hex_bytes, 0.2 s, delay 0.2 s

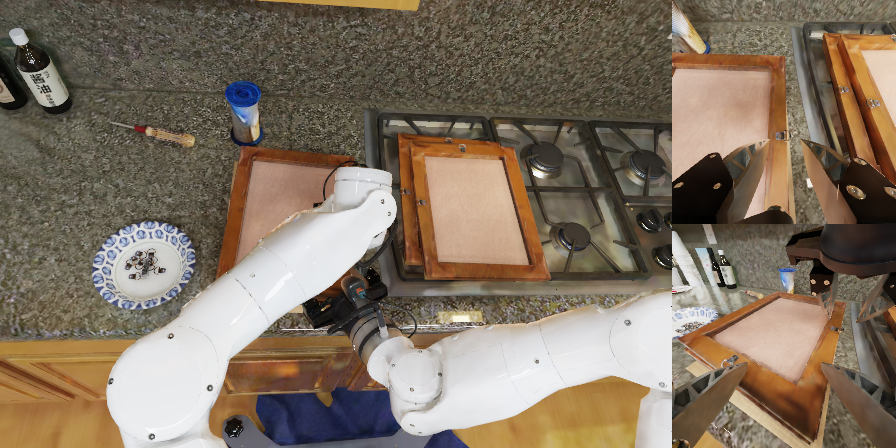R 67 787 351, -40 46 79, 89 0 45, 85. L 115 773 479, 9 86 50, 99 -5 -9, 39. Camera 878, 9 86 51, 99 -11 0

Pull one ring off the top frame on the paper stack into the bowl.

80A8008008008008000277FA7E97F88008008008EB
